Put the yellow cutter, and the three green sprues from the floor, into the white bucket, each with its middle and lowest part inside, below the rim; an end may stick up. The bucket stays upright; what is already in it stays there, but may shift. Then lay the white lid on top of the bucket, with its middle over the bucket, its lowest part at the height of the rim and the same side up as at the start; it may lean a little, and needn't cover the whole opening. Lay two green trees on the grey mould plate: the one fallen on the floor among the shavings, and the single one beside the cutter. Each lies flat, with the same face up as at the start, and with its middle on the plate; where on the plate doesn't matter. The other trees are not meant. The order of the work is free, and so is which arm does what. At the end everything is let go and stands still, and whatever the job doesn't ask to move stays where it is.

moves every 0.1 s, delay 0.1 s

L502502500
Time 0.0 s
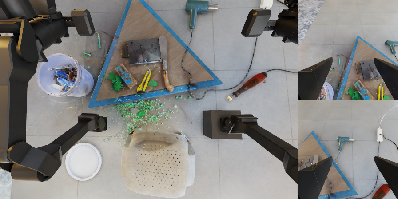C583 R583600326498566575600501502087 L433596328504562578600498497087

L508508502498501497500
L519519503495502494500
L528529504492501492500
L538537502490502491500
L545545498488502489500
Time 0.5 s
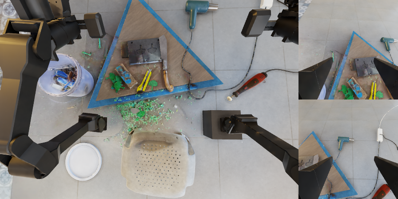C583 R583600326497566575600501502086 L442605329511567573599490495086

L551552492486502489500
L555557484484502489500
L557561475482501490500
L556565465480500492500
L553567456479500495500
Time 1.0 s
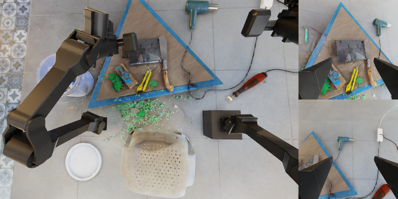C583 R583600326497566575600501503086 L468632321525582552596472498086

L547566447479499497500
L539564440480498499500
L528562436481497502500
L518558433482497505500
L507553433484497507500
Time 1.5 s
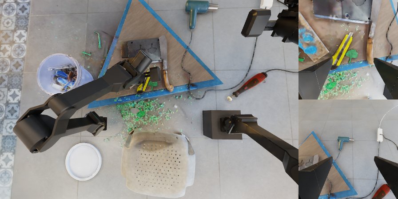C583 R583600326497566575600501503086 L488664291524594522596473511086

L498547436487497508500
L491541441489497508500
L485535449491496509500
L481529456493496509500
L481523464495497508500
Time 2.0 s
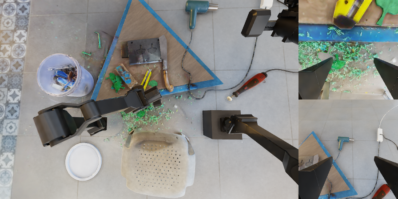C583 R583600326497566575600501503086 L484685261509600504597490520086

L482517472497498507500
L486512481498498505500
L492506490499499503500
L497503497
hold
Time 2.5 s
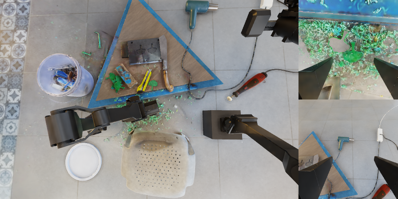C583 R583600326497566575600501503086 L477691251500600500597500524086

hold
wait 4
L500501500500500500484
L502503500500500499484
L500504500500500500493
L500505500500500500509
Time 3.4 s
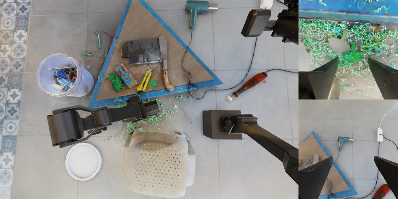C583 R583600326497566575600501503086 L477692251500600500597500524067

L500505500
L500505500
L500505500
L500505500
L500505500
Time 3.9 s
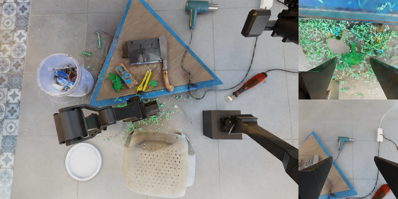C583 R583600326497566575600501503086 L477695251500600500597500524070

L501504500
L501504500
L500504500
L500503500
L499503500
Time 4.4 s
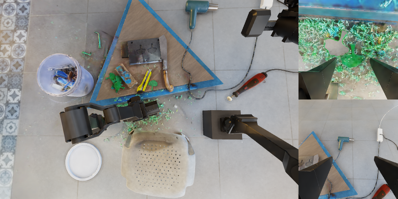C583 R583600326497566575600501503086 L477697251500600500597500524070

L499503500
L500503500
L499503500
L500502500
L499502500
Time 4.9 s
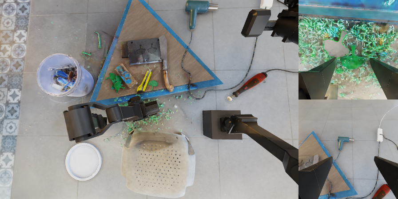C583 R583600326497566575600501503086 L477698251500600500597500524070

L499503499
L500503500
L500502500
L500502500
L500500500
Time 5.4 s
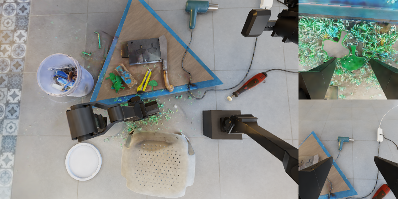C583 R583600326497566575600501503086 L477699251500600500597500524070

hold
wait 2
L500500500500500500460
L500500500500500500460
L500500500500500500460
L500500500500500500460
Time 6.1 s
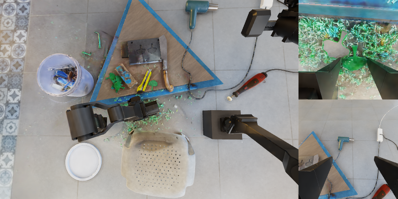C583 R583600326497566575600501503086 L477699251500600500597500524049

L500500500500500500460
L500500500500500500460
L500488502
L501476505
L503466516500499500490
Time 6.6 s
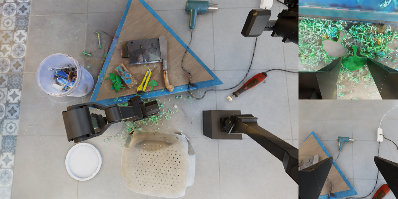C583 R583600326497566575600501503086 L478696252501600500597499524049

L504463527500497500490
L507464535500496499490
L506466537500496500490
L506468538500496500490
L507469539500496500490
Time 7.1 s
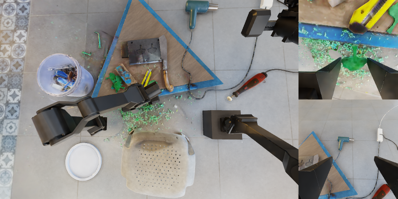C583 R583600326497566575600501503086 L480679267500600500596500529049

L506471539500496500490
L507471540501496500490
L504482524
L502494507
hold
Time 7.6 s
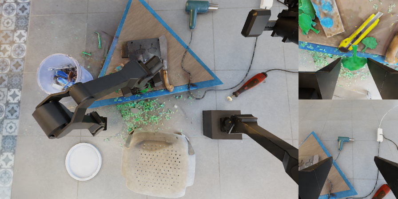C583 R583600326497566575600501503086 L483667283500600500594500535049

hold
hold
hold
L500502510499495500490
L499506538499481500490
L493512571500465499490
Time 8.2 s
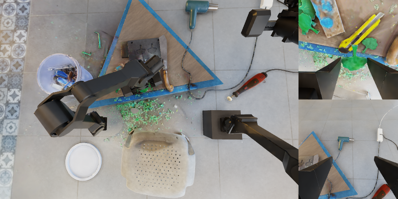C583 R583600326497566575600501503086 L483668286499600500592501539049

L480520593501454499490
L465527596501452500490
L458528581500458500490
L466520553500473500490
L486509521500489500490
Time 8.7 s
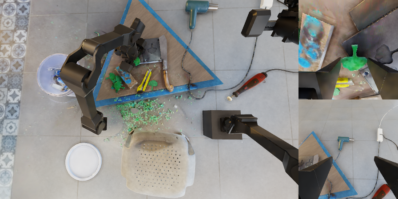C583 R583600326497566575600501503086 L469680326499600499543501590049

L499501504
hold
hold
hold
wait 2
L500500500500500500517
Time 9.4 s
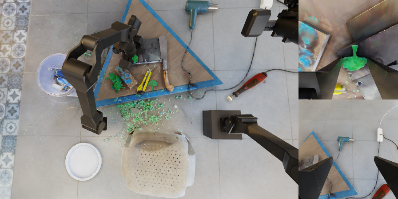C583 R582600326497566575600501503086 L467682329499600499538501592049

L500500500500500500517
L500499500500500500516
hold
L500489499
L500478497
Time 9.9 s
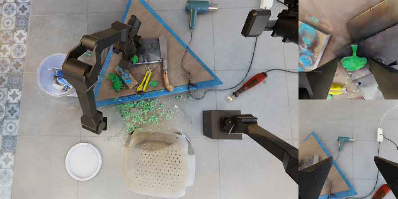C583 R582600326497566575600501503086 L467681329499600499538501592063

L509472488501500499513
L517472478500500499513
L524473473500499499505
L526475472
L515486483
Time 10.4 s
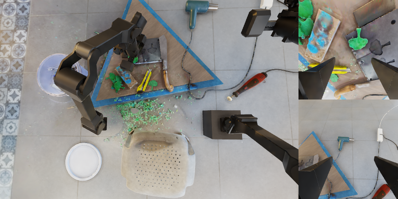C583 R582600326497566575600501503086 L474668321500600500538500593075

L504496495
L498501501
hold
hold
L507506493
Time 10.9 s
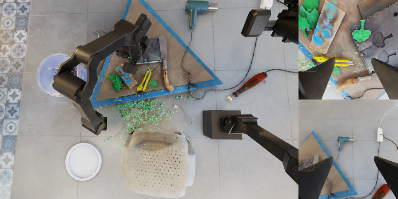C583 R582600326497566575600501503086 L477665318500600500537500593075

L525520475
L541536453
L545543438
L535539438499499500500
L520525456
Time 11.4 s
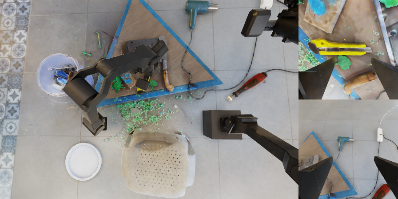C583 R582600326497566575600501503086 L492679298499600500538500593075

L507510482
L501502496
hold
hold
hold
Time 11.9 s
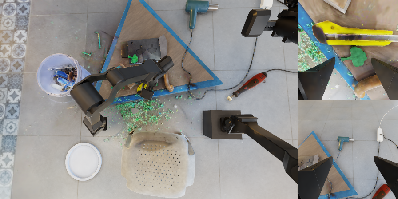C583 R582600326497566575600501503086 L495683291499600500536500593075

hold
L501502500
L502503501
L502504501
L502504502500499499500
L502505502
L502504500
L500504500
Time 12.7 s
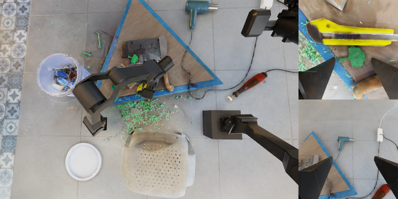C583 R582600326497566575600501503086 L495685291500600500536500593075

L500503500
L500503500
L500503500
L500503500
L500504499
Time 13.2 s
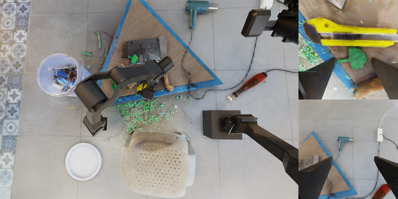C583 R582600326497566575600501503086 L495687291500600500536500593075

L500504500
L500500500
L500500500
hold
hold
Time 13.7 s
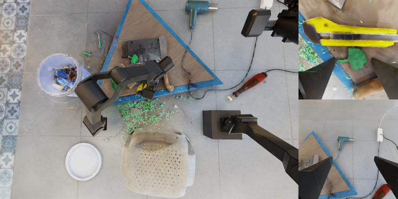C583 R582600326497566575600501503086 L496687292500600500536500593075

hold
L500502500
L500502499500500500460
L500502500500500500460
L500502499500500500460
L500501500500500500460
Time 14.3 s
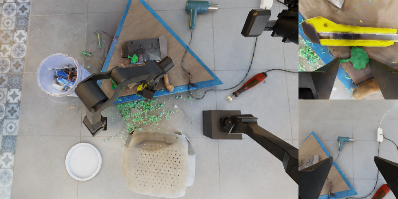C583 R582600326497566575600501503086 L496687292500600501536499593056

L499502500500500500460
L500502499500500500460
L500491501500502500490
L500480504500504500490
L499474514500509501490
